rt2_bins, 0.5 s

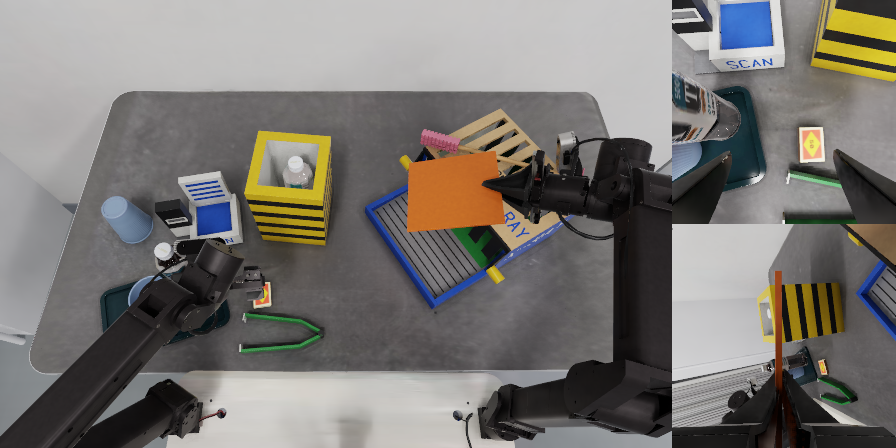R 349 -237 321, 39 84 -38, -17 -34 -93, 4. L 234 221 149, 46 5 -89, 12 -99 1, 81. Camera 2 8 893, 43 1 -90, 2 -100 0

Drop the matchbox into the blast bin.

0 128 128 128 128 128 128 255 133 106 96 125 164 128 55
